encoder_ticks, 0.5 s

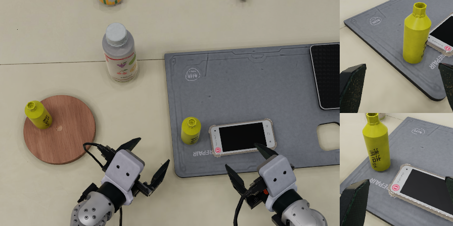R joints 7 -30 -8 -45 27 46 21, 268 -116 101, 77 54 -34, 58 -82 0, 64. L joints -6 24 -9 -44 -18 53 -17, 280 53 100, 74 -58 -35, -62 -78 -1, 63. Camera 68 21 962, 32 0 -95, -1 -100 0
2129,1709,1957,1535,2356,2566,2287,64,1977,2317,1944,1544,1844,2656,1855,63

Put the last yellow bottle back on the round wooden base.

2131,1690,1960,1538,2381,2562,2269,64,1959,2293,1888,1526,1852,2688,1882,63
